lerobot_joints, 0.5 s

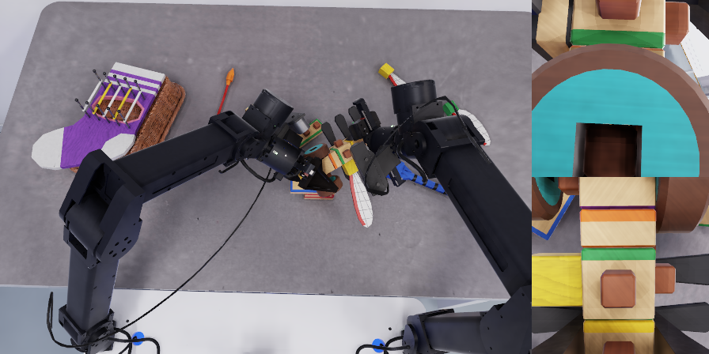R joints 12 85 68 -43 -17 -111, 351 -177 146, 38 38 -84, 68 50 54, 31. L joints -42 121 89 -24 57 -14, 276 -124 119, -32 -84 -44, -52 -24 82, 51. Camera -12 -14 824, 39 1 -92, 3 -100 0
{"right_j1.pos": 11.5, "right_j2.pos": 84.8, "right_j3.pos": 68.4, "right_j4.pos": -43.4, "right_j5.pos": -17.3, "right_j6.pos": -111.2, "right_grip.pos": 35, "left_j1.pos": -42.5, "left_j2.pos": 121.1, "left_j3.pos": 89.3, "left_j4.pos": -23.8, "left_j5.pos": 56.6, "left_j6.pos": -14.4, "left_grip.pos": 58}

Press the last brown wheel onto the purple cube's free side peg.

{"right_j1.pos": 13.1, "right_j2.pos": 84.7, "right_j3.pos": 68.8, "right_j4.pos": -42.7, "right_j5.pos": -25.2, "right_j6.pos": -110.8, "right_grip.pos": 18, "left_j1.pos": -43.4, "left_j2.pos": 121.8, "left_j3.pos": 92.4, "left_j4.pos": -24.9, "left_j5.pos": 57.5, "left_j6.pos": -12.5, "left_grip.pos": 41}
